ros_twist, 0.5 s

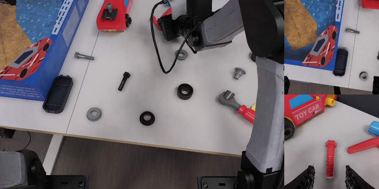R 516 -67 52, 76 45 -47, 51 -86 1, 37. L 275 279 305, 46 0 -89, 1 -100 0, 94. Camera -84 -3 555, 53 1 -85, 1 -100 -1

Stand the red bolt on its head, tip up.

right_twist: {linear: {x: 0.027, y: 0.019, z: -0.041}, angular: {x: 0.00, y: 0.01, z: 0.01}}
right_gripper: {position: 0.036}
left_twist: {linear: {x: 0.000, y: 0.000, z: 0.000}, angular: {x: 0.00, y: 0.00, z: 0.00}}
left_gripper: {position: 0.094}
